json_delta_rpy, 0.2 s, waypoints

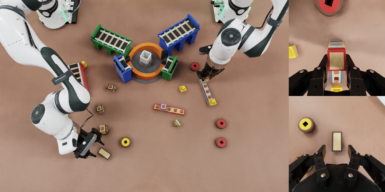R 769 -208 56, 27 42 -87, 84 -55 0, 58. L 415 324 69, 1 2 -100, -26 97 1, 32. Camera 859 22 1059, -33 -1 -94, 0 100 -1

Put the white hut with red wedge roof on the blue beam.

{"right": {"position": {"x": -1.0, "y": -0.4, "z": 0.4}, "rotation": {"roll": -0.7, "pitch": 0.2, "yaw": -0.1}}, "left": {"rotation": {"roll": -0.1, "pitch": 0.2, "yaw": -0.1}, "grip": 0.07}}
